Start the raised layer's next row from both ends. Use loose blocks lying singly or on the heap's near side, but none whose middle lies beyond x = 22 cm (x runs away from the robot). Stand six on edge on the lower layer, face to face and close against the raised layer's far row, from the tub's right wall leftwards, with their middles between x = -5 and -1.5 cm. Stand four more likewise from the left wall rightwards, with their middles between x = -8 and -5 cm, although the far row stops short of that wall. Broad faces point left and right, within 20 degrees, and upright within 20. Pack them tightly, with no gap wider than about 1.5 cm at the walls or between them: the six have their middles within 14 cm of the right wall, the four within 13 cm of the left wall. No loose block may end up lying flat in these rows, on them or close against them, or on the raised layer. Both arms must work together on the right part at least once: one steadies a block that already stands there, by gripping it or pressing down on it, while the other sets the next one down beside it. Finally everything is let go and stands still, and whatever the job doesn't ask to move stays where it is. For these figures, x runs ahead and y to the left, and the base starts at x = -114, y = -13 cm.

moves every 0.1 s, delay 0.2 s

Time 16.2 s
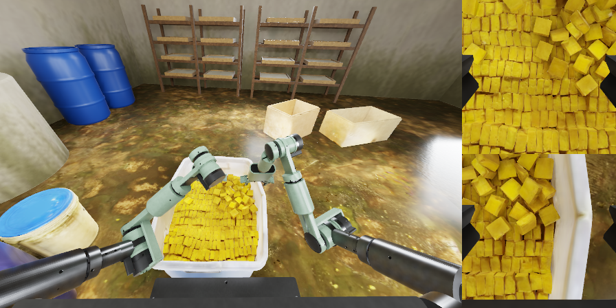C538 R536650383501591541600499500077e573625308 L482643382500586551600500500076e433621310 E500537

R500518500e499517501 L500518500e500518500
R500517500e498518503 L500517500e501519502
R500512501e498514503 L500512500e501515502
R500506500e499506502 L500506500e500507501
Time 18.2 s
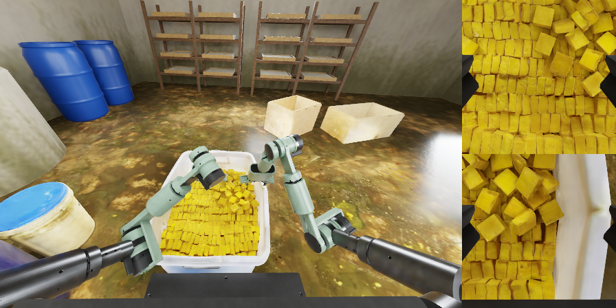C538 R532653382500591541600499501077e569629307 L477646381499586551600500502076e429624308 E500537

Re499499501 Le500500500
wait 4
L502505500500502499500
L504509499500505499500
L510520498500511499490e474507505
L514529498500517498490e463509506
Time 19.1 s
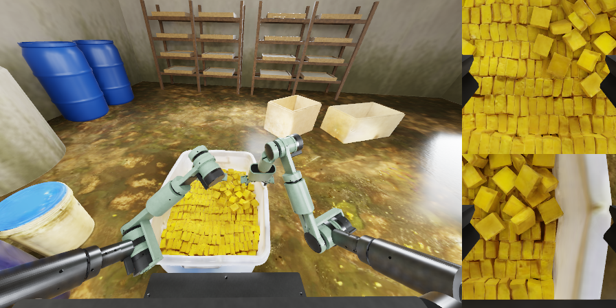C538 R532653382500591541600499501077e569628307 L478646381502586551600499498076e426625308 E500537

L515538498501521498490
L518542497502523497500
L520546496503525497500e456513494
L520546496504525497500e455509497
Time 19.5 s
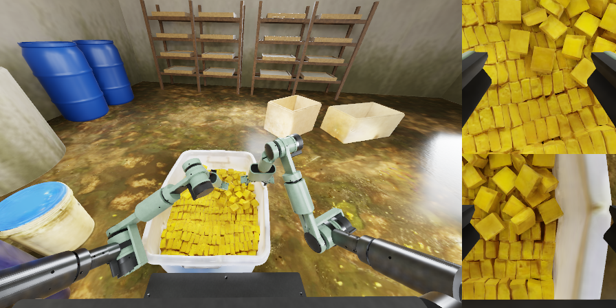C538 R532653382500591541600499501077e569628307 L486660380520585549595496468064e412629307 E500537

L519546496505524497500
L520546496506524496500
L518543497506522496500
L516539497506519496500
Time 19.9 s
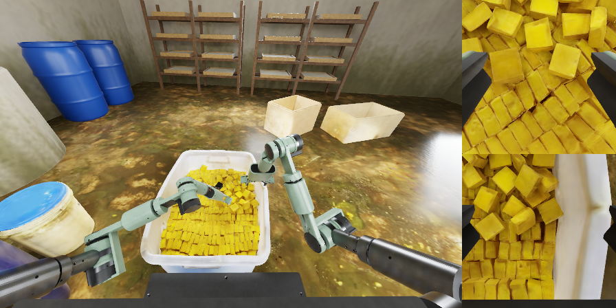C538 R532653382500591541600499501077e569628307 L496678379542579544575497434064e398633304 E500537

L512527498505513497500
L507518498503508498500
L504508499501504499500
hold
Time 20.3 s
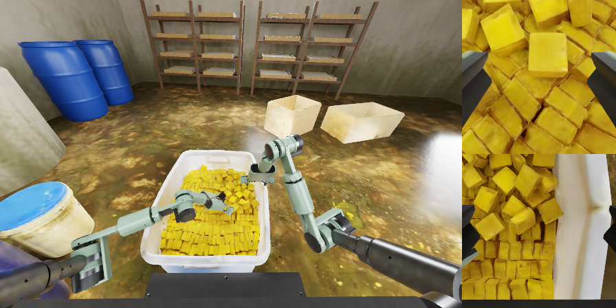C538 R532653382500591541600499501077e569628307 L502690378554574540559500419064e391634302 E500537

hold
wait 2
L501504500500500501500
L503508500499499502500
L505514502498499503495
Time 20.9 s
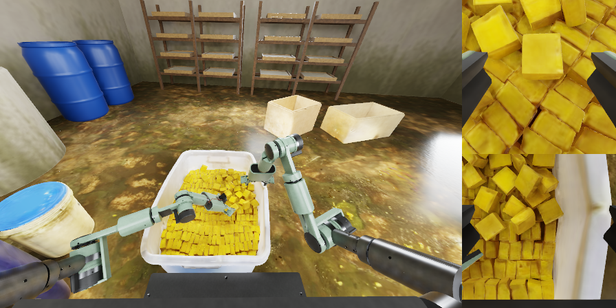C538 R532653382500591541600499501077e569628307 L502692378554574539559499419064e392634302 E500537

L508518503498499503495
L508519504499499502495
L508518504499500500492
L506512504500500500492
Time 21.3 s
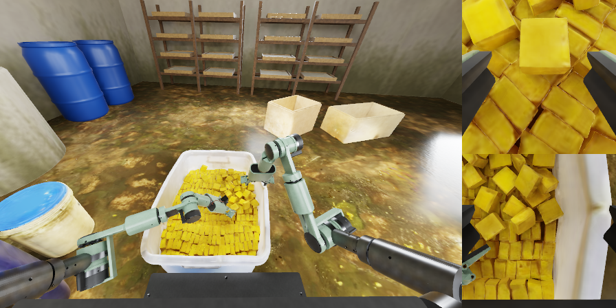C538 R532653382500591541600499501077e569628307 L504699378551578538560500420058e396634303 E500537

L505506503500500500494
L503503501500500500492
L501501500500500500492
L500500500500500500495
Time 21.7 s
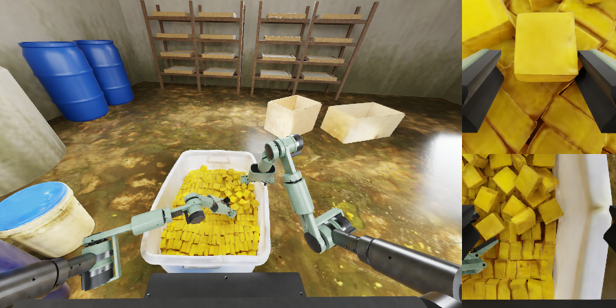C538 R531653382500591541600499501077e569628307 L505702380550577538561500420049e399634303 E500537

L501500500500500500492
L501500499500500500492
L501500499500500500495
L501500499500500499492
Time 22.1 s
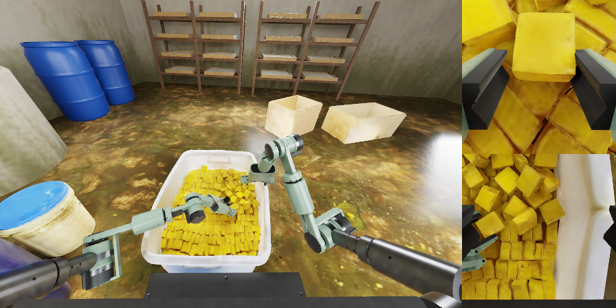C538 R532653382500591541600499501077e569628307 L505702381550578539561501420038e399633304 E500537

L501500499500500499492e497498503
L501501499500500500495e498498504
L501501499499500500492
L502500499499500500495
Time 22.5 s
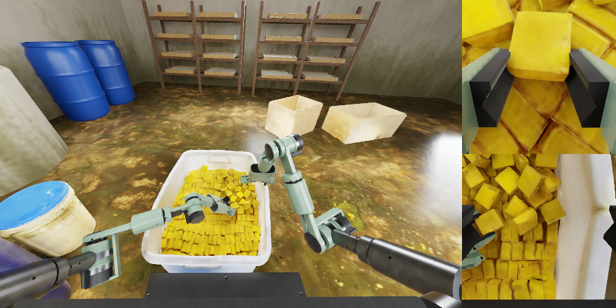C538 R532653382500591541600499501077e569628307 L505702381550577539560501420035e398633304 E500537

L502500499500500500495
L501500499500500499495
L501500499500501499506
L501501499
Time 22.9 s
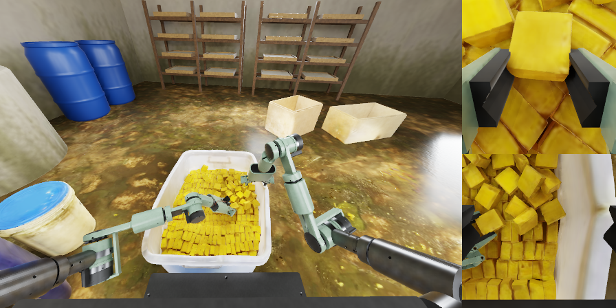C538 R532653382500591541600499501077e569628307 L505702381550577539561501420035e398633305 E500537

L501501499
L502500499
L502500498
L502500498
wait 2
L500496499
L500491498
L501483496495496497500
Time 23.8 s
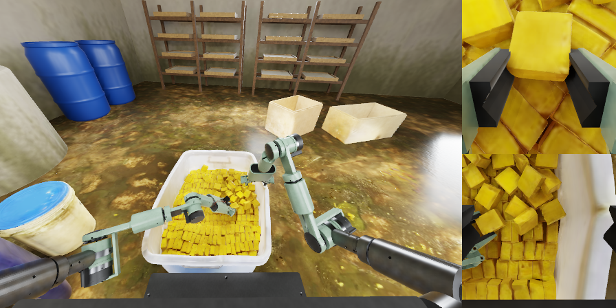C538 R532653382500591541600499501077e570628307 L506701380551577538560500420035e398633305 E500537

L502476496492492495500
L506476494484484490500
L511477493477478485500
L515480491472474483500
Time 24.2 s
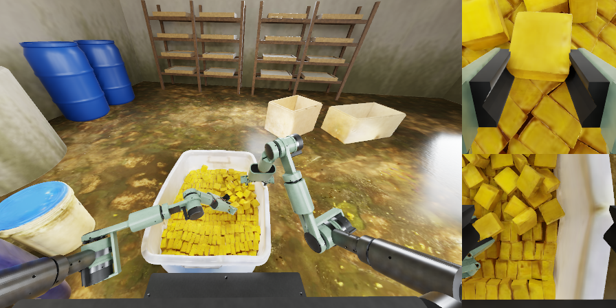C538 R532653382500591541600499501077e569628307 L506694378552578534570484430035e399633304 E500537

L516483490469472483500
L517486490467472484500e514499501
L516488490467473485500e511497504
L515490491467473487500
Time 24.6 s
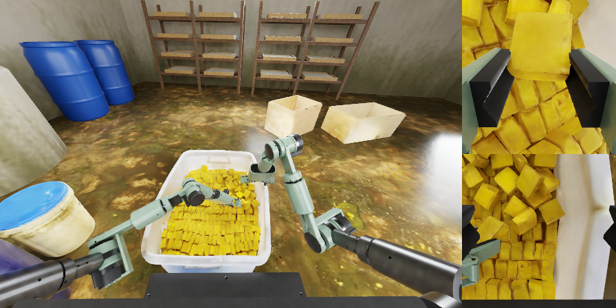C538 R532653382500591541600499501077e569628307 L513686374561576522579442480035e405634303 E500537

L516493490465473488500
L517495491464474490500
L516497491464475491500e511494507
L517498491464475492500e508492510
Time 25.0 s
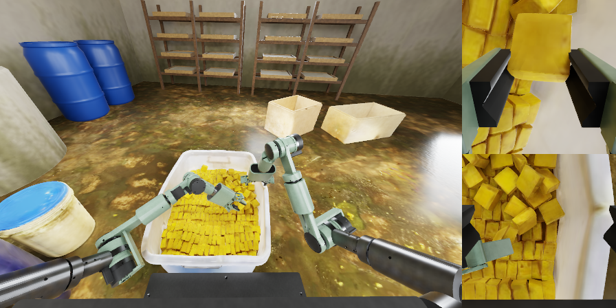C538 R532653382500591541600499501077e569628307 L518683371568573510562436544035e411633304 E500537

L515501491463475494500
L515504491462476496500
L517506490462477497500
L516509491467480498500
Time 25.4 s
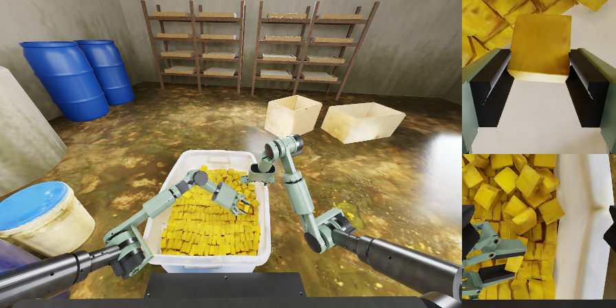C538 R532653382500591541600499501077e569628307 L525684367574568497530471591035e417629306 E500537

L515513491471483499500e508489511
L513517493481489499500e505490511
L510520495492495500500
L507516496497498500500
